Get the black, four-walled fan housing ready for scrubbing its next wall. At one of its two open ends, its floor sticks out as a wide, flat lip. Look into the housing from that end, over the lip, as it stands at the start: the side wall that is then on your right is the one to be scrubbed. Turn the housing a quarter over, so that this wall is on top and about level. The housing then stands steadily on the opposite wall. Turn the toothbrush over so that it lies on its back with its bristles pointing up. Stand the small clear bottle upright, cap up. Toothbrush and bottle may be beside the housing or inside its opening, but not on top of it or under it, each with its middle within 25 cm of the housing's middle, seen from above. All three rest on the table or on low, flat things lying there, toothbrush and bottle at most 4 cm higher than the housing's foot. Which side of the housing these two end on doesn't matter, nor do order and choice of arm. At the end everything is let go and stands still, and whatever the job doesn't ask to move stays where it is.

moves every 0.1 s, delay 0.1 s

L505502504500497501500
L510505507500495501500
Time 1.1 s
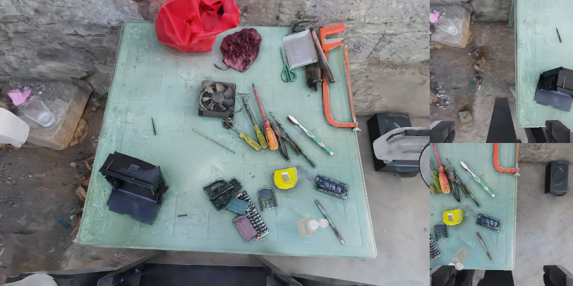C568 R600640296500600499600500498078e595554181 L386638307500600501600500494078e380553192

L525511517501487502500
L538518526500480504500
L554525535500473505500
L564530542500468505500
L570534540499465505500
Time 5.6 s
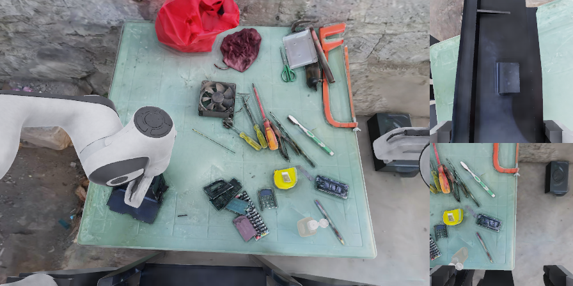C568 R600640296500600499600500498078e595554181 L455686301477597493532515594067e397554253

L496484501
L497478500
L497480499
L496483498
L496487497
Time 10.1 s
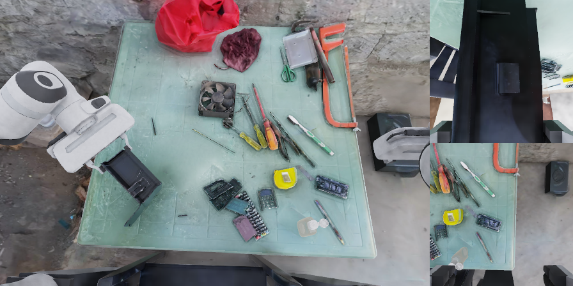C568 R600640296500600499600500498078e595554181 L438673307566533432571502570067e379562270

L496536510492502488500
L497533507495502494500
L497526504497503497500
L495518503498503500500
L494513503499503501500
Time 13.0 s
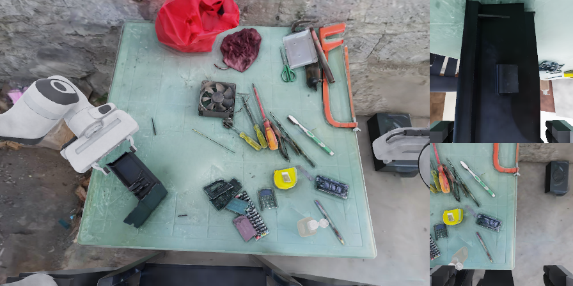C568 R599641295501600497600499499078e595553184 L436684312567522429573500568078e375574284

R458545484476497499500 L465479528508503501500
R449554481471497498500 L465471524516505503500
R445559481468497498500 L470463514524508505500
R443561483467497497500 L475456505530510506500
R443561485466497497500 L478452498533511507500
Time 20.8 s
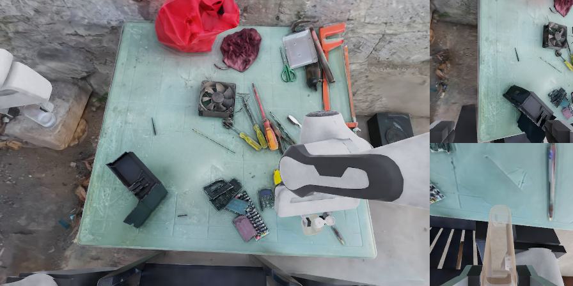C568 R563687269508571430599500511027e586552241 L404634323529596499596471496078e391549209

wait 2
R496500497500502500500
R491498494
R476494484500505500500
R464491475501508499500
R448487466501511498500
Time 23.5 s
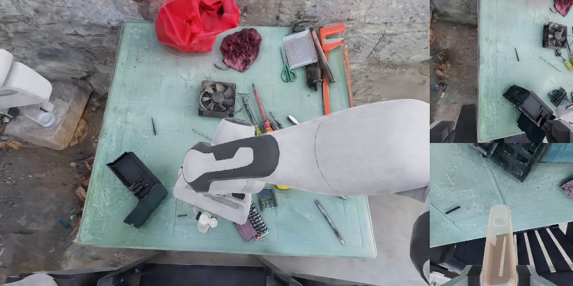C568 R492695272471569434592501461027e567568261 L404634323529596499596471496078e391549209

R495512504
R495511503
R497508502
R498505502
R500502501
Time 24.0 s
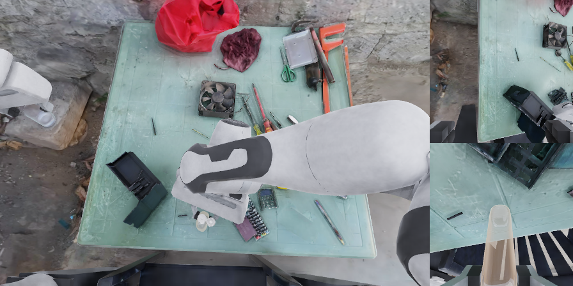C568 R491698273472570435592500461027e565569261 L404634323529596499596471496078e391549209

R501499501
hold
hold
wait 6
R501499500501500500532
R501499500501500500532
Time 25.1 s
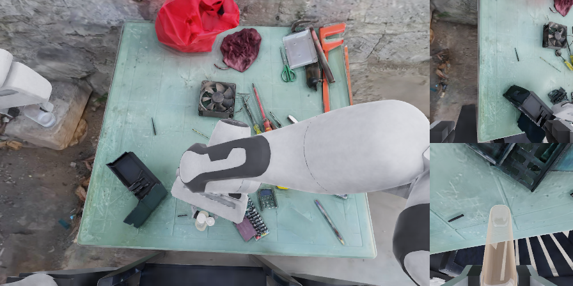C568 R490698274472570435592501461039e565570262 L404634323529596499596471496078e391549209

R501499500501500500520
hold
hold
R501499499
R502499499
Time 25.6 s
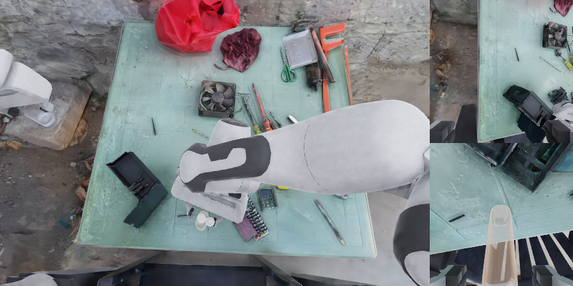C568 R490698274472570435592501461058e565570262 L404634323529596499596471496078e391549209

R502500498
R501500498
R502495503
R503490508
R507479519
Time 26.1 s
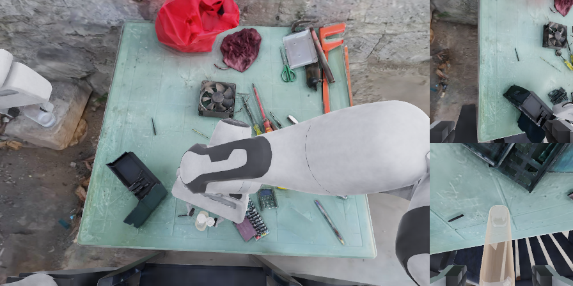C568 R491698274472571436592501461058e566569261 L404634323529596498596471496078e391549209

R512468528
R524468539501496500495
R533471547504492500495
R547486552509485501494
R558500553513479503494
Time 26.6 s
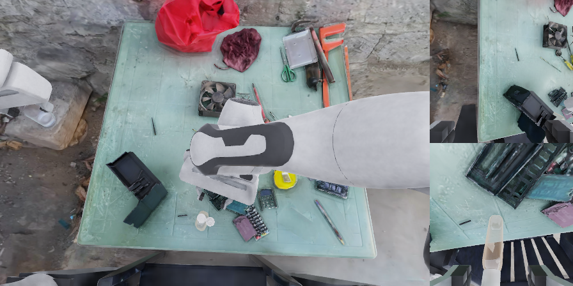C568 R501689287477576439595504468051e571565259 L404634323529596498596471496078e391549209

R565509552515476504495
R568512551516474504494
R569511551517473504494
R569508550518473504494
R569504550519472505500
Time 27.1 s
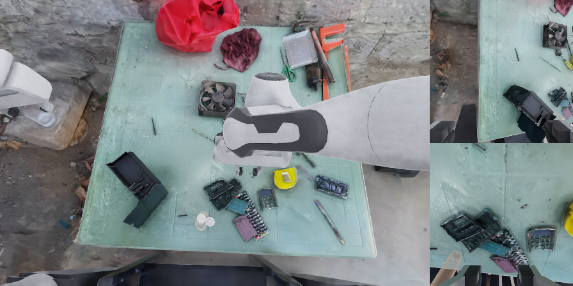C568 R528693308492588453599511503036e577563259 L404634323529596498596471496078e391549209

R570502550519472505500
R570501550520472505500
R571502550520473504500
R571504549519473504500
R571506549519473504500
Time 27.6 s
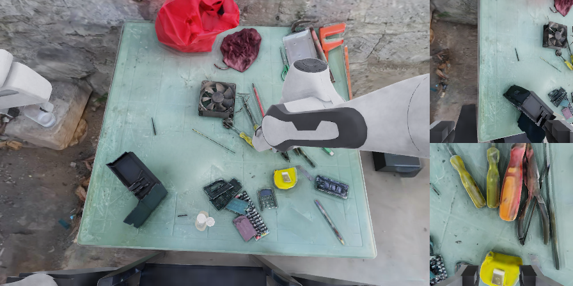C568 R555694327500598478591509541035e584561259 L404634323529596498596471496078e391549209

R565507545517475504500
R560508542516477503500
R544508531512482502500
R530510523508487501500
R515510513504492501500
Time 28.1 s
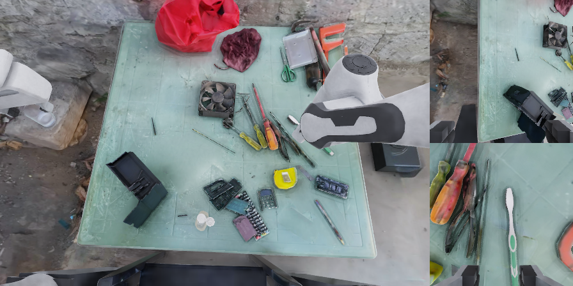C568 R577694341500600499576501565035e591561260 L404634323529596498596471496078e391549209

R506510507501496500500
R502509504
R501509503
R501508503
R501508503
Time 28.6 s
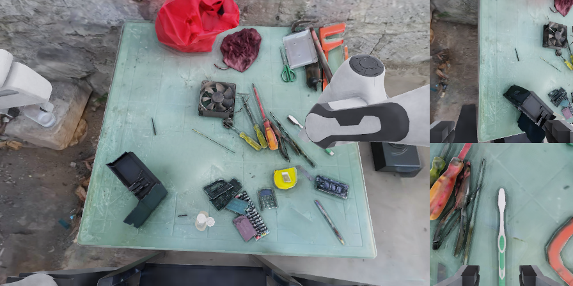C568 R578694342500600501573500568035e592562261 L404634323529596498596471496078e391549209

R501508504
R501506504
R501503505
R501501504
R501499503
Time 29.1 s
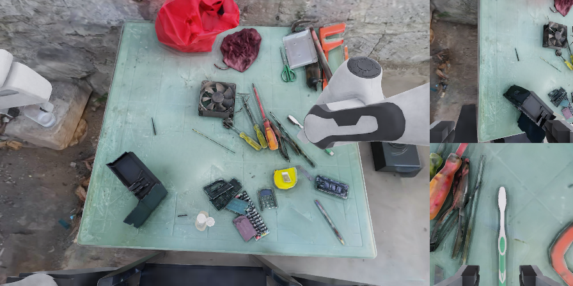C568 R578697343500600500573500568035e592563263 L404634323529596498596471496078e391549209

R501499501
hold
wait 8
R501506498
R501512499
R501528499
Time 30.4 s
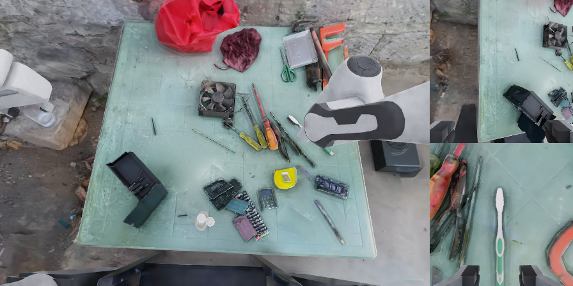C568 R579697343500600500573500568035e592564264 L404634323529596498596471496078e391549209

R500542500
R499546502
R498546504
R497536506
R496526507
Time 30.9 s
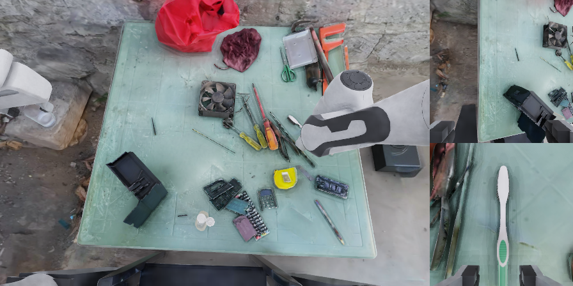C568 R580711341500600498573501569035e592570271 L404634323529596498596471496078e391549209

R496515508
R496508508
R496504507503501500500
R496502506503501500500
R496502505502502500495
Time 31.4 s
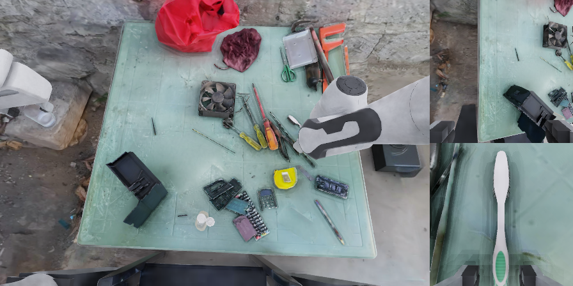C568 R580714342500600499573501569035e592573274 L404634323529596498596471496078e391549209

R496502504502502500495
R496502504502502500491
R497502503502501500491
R497502502501501500491
R499501501501501500493
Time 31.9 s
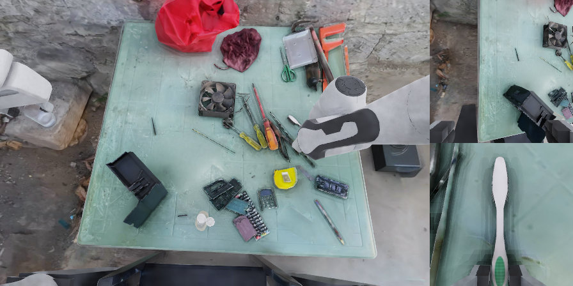C568 R579715343500600500573500568017e591574274 L404634323529596498596471496078e391549209

R500501501500501500492
R501500500500500500495
R500500500500500500495
R500500500500500500495
R500494500500500500506
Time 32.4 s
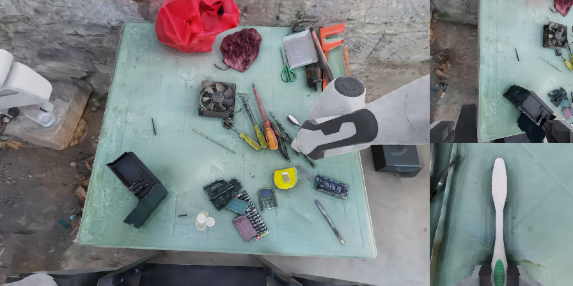C568 R579715343500600501574500568011e591574274 L404634323529596498596471496078e391549209

R500489500
R500475499
R501462498
R501458496
R501460494
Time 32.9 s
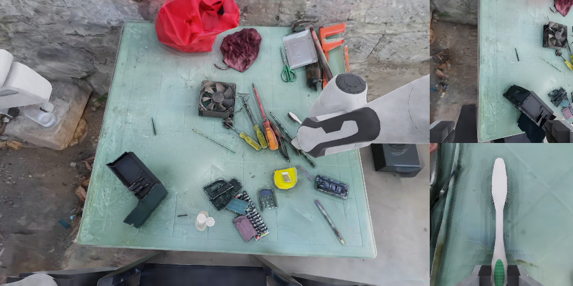C568 R579710345500600502574499568012e591572273 L404634323529596498596471496078e391549209

R500470490
R500481487
R500489486
R500493487497500501500
R500493488
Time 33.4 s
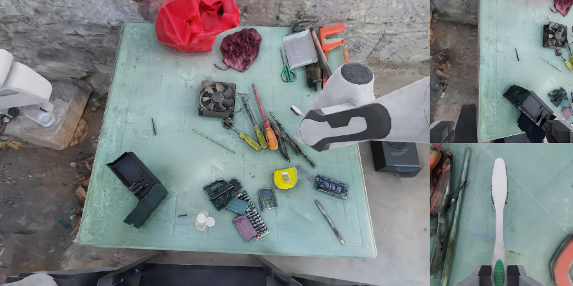C568 R579704346501600502574498568012e591568268 L404634323529596498596471496078e391549209

R499493489
R500492491
R500493494
R501495497
R502498499
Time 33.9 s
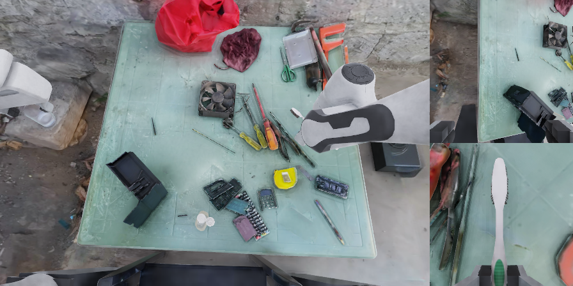C568 R579702343500600500574500567012e592566267 L404634323529596498596471496078e391549209

hold
R500502501
R499503501
R499502501
R499502502
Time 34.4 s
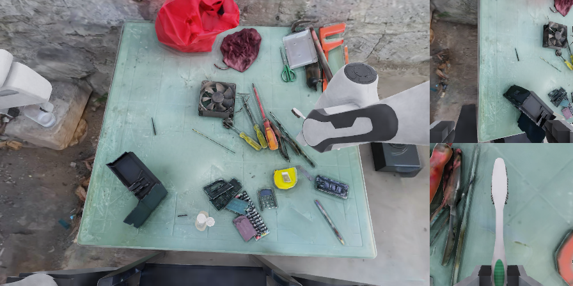C568 R579702343500600500574500568012e592566266 L404634323529596498596471496078e391549209

R500502502
R500502502
R500502502
R500502502
R495499500500500503500 L507501500500501497494
R491496499499501506500 L514502500500502495494
R478486495497502513500 L535505500501505488487
R469477491495503519500 L554508500501508481487
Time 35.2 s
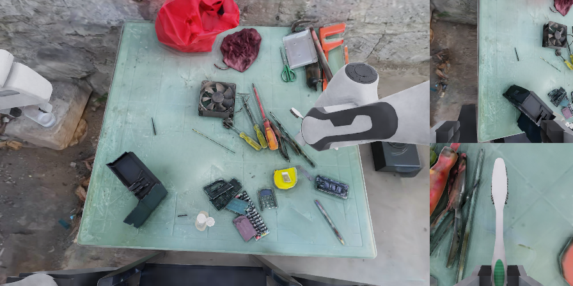C568 R576701342494600499574505567012e594565265 L406634322531595498595469495062e390549210

R459466487493503525500 L573513501502512474487
R453457485492503529500 L583518503502514470487
R449453483491504532500 L587524505503515467487
R448453483491504533500 L587528507502515466500
R447456483491504533500 L586532508502514466500
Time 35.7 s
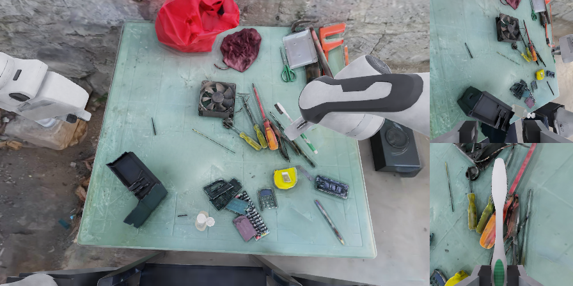C568 R556689337455589491569541560012e600562261 L436639319561578491576438479040e388548217

R446460483492504533500 L584535511502514466500
R444464483492504533500 L584538514502513467500
R444466483491504533500 L584541516502513467500
R442470483491504533500 L585544515502514466500
R441473483490505534500 L585547515501515465500
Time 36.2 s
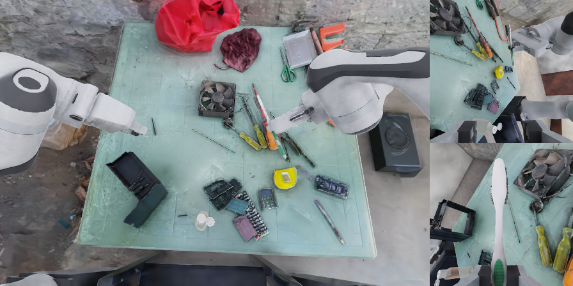C568 R533674331421560488546572551012e604561259 L465650316584549478541415467040e390550241

R440478483490505534500 L579546516501513467500
R439482484490505535500 L573545517501511469500
R443486486490504533500 L557537518500508475500
R447488488491504531500 L543529517500505481500
R461493493492503524500 L527519516500502487500
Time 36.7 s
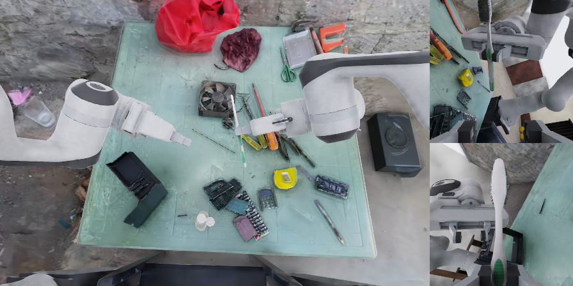C568 R509665323403521489514590541012e607566266 L488663315591521463506407463040e395561267

R472496497494503519500 L516511514500499491500
R484499501496502511500 L510505511500498494500
R492500503498501506500 L508503509500498496500
R496500503498500503500 L506503507500498497500
R498500502 L506504506499498497500
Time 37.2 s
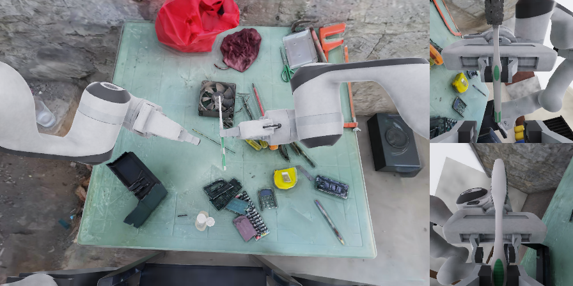C568 R502664323401505491501593538012e611573272 L491665317591516463501407463040e397566274

L505505505499499497500
L504505503
L502505503
L501503502
hold
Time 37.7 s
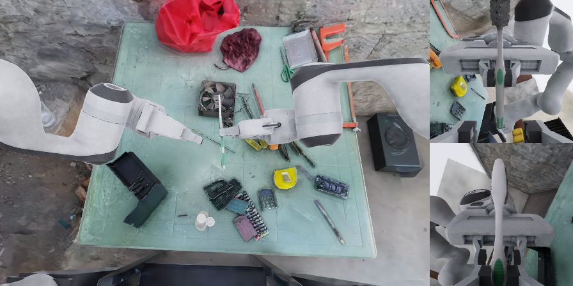C568 R502664323401504491500593537012e611574273 L493666318592513463499407464040e397568276

hold
L499498500
L499498499
L499498499
L499498499
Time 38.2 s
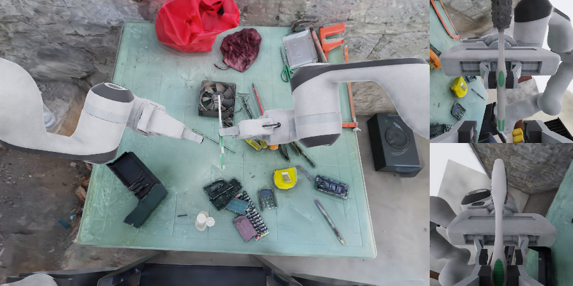C568 R502664323400503491500593537012e611574273 L493666319592513463499407464040e397568276

L498498499
L498498499
L499498499
L499498499
L499499498
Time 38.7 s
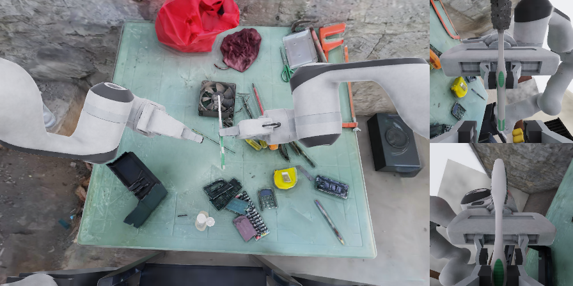C568 R502664323401504490500593536012e611574273 L493666319592513463499407464040e398568276

L504500497
L508501495
L519503492
L528505491
L530506491
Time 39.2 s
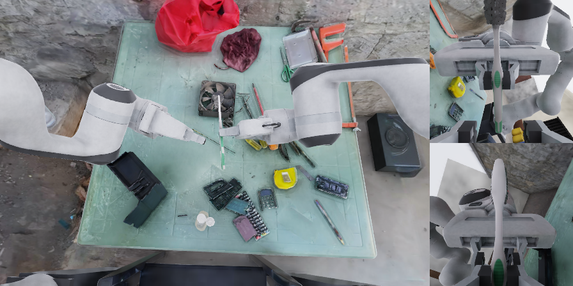C568 R502664323401504490500593536012e611574273 L496665317592512463498407464040e399568276

L530508493
L524509497
L519510501
L513510504
L510510506
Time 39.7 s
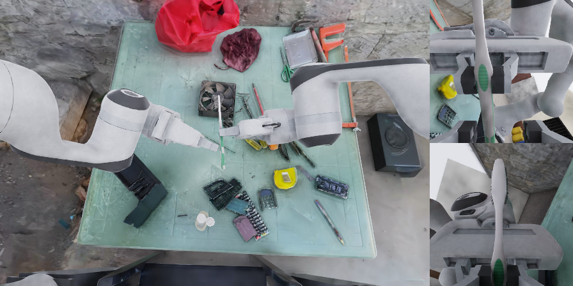C568 R502664323401504490500593536012e611574273 L503665313592513462498407464040e402568275

L508509506
L507509506
L507509505500498501495
L507508505500498501495
L506507504500498501491
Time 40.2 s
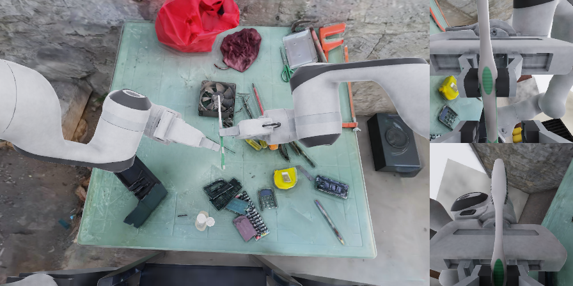C568 R502664323401504490500593536012e611574273 L504667313592514463499407464032e402569275

L504505503500499500491
L501502503500499500491
L499500502500499499491
L498499501501499500491
L498499500501500500495
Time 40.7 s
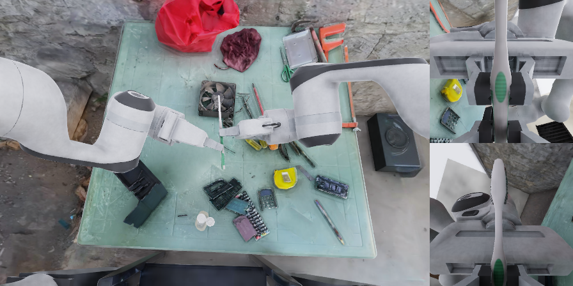C568 R502664323401504490500593536012e611574273 L505668314592514464500407464011e403571277

L498499500501500500495
L498499499500500500495
L498499499500500500506
L498499499
L498499499
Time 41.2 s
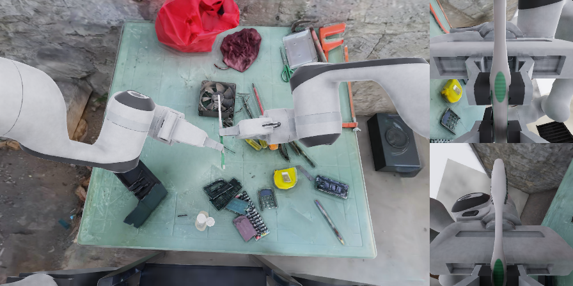C568 R502664323401504490500593536011e611574273 L505668314592514464500407464011e403571277

L498499499
L498499499
L498499499
L498499499
L498499499
L498499499
L498500500
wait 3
R501500500500500500525
R501500500500500500525
R501501500500500500515
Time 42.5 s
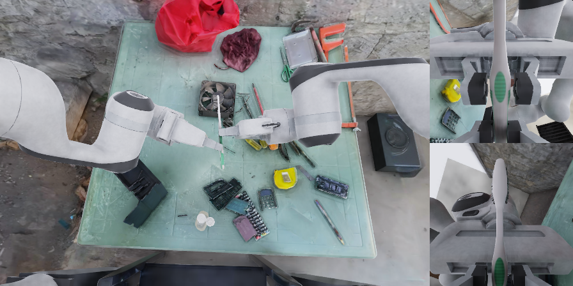C568 R502664323401504490500593537037e611574273 L504668315593514465500407464011e402570277

L502499498
L504498496
L504498496
L504498496
L503499497
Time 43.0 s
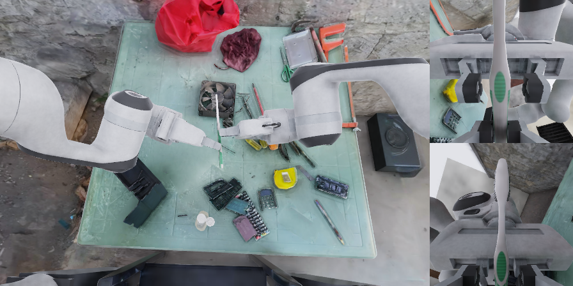C568 R502664323401504490500593536035e611574273 L504668314592514464500407464011e402570277

R507500501 L502499499
R513499502
R533498505 L493499503
R551497507 L486499506500500501500
R566496509 L478505508498499509500
